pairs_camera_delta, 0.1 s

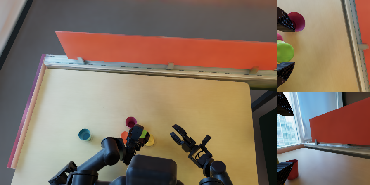R 196 214 1317, -66 -63 42, -2 57 82, 95. L 13 229 1303, 27 -27 93, 92 36 -16, 65. Camera 1495, 1 -41 -91

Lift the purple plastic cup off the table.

R: position x=+0 y=+0 z=+0 rotation rx=+0.1 ry=-0.1 rz=+0.0 grip=-1 | L: position x=-25 y=-31 z=+0 rotation rx=-0.5 ry=-1.4 rz=-2.0 grip=+11
